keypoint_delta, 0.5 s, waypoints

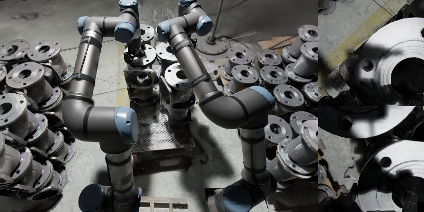R 124 681 826, 2 99 11, -98 0 20, 74. L -129 682 754, 0 100 0, 58 0 82, 79. Camera 1069, -1 83 56, 100 1 0

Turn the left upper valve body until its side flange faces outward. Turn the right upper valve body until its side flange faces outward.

R499498482496500501505500499 L476500512527500462473499538
